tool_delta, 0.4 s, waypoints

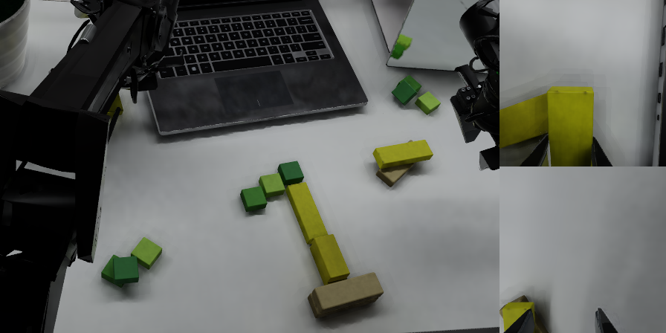R 428 619 478, 25 97 8, 31 -1 -95, 42. L -69 679 568, -27 88 40, 92 11 38, 27. Camera 708, 16 82 55, 98 -19 0

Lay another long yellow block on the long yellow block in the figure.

R499500500500500500501 L495516447499500500489
